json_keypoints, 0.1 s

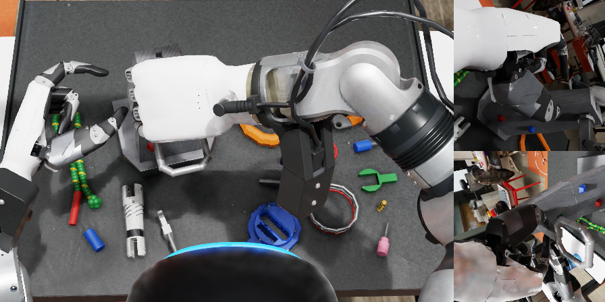R 338 54 238, 47 16 -87, -26 96 3, 13, tips 5 87 180, -5 117 177, -14 82 116, -32 84 115, -51 89 116. L 367 125 228, 47 -88 1, -87 -46 -18, 42, tips -2 -67 185, -12 -128 180, -21 -81 116, -38 -83 114, -56 -87 113. Camera 2 17 861, 42 -3 -91, -1 -100 3
{"right": {"points": [281.1, 34.9, 342.4, 342.0, 38.1, 237.8, 333.4, 69.8, 238.9], "thumb": [5.3, 86.8, 180.0], "index": [-5.3, 117.2, 177.1], "middle": [-14.4, 81.7, 115.8], "ring": [-32.0, 83.7, 114.9], "little": [-50.6, 88.6, 116.1]}, "left": {"points": [311.2, 231.1, 227.5, 340.1, 110.6, 222.8, 394.2, 139.2, 234.0], "thumb": [-2.3, -67.4, 185.1], "index": [-12.0, -128.1, 180.2], "middle": [-20.9, -81.1, 115.9], "ring": [-37.7, -82.6, 113.7], "little": [-55.7, -87.2, 112.7]}}

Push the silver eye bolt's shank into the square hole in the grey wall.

{"right": {"points": [286.0, 35.8, 342.4, 345.2, 45.3, 238.0, 340.0, 64.5, 238.7], "thumb": [5.4, 86.6, 180.1], "index": [-5.3, 117.4, 177.2]}, "left": {"points": [311.3, 231.0, 227.7, 341.3, 111.1, 223.3, 393.3, 138.6, 234.0], "thumb": [-2.3, -67.2, 185.1]}}
